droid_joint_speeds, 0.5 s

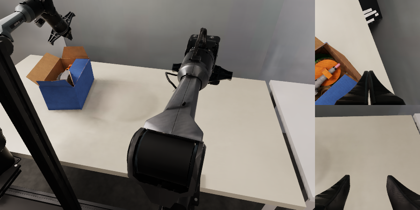R joints -6 55 -52 2 49 -2, 266 -319 269, 70 -7 -71, -10 -100 1, 54. L joints 4 119 -119 4 61 -73, 538 284 234, 58 3 -81, 76 -36 53, 0. Camera -316 -294 630, 75 15 -64, 20 -98 1

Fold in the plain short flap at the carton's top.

[0.00, 0.00, 0.00, 0.00, 0.00, 0.00, 0.46, 0.11, 0.30, -0.22, -0.18, -0.06, -0.29, 1.00]
